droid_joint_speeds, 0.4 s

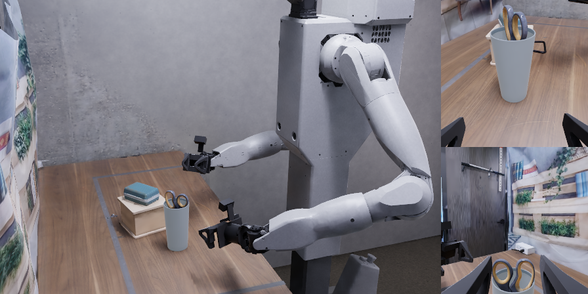R joints 18 -15 3 101 -28 21 51, 461 -121 263, 57 76 33, 80 -60 1, 46. L joints -5 45 -25 -95 30 -10 42, 467 162 152, 39 -90 -22, -92 -39 0, 89. Torso joints -66. Base. Head 0 55. Camera 889 1486 936, -30 -89 -34, -95 32 0

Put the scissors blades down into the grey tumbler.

[0.03, -0.02, -0.02, 0.03, -0.01, -0.01, 0.00, 0.47, 0.00, 0.00, 0.00, 0.00, 0.00, 0.00, 0.00, 0.00, 0.000, 0.000, 0.000, 0.000, 0.00, 0.00]
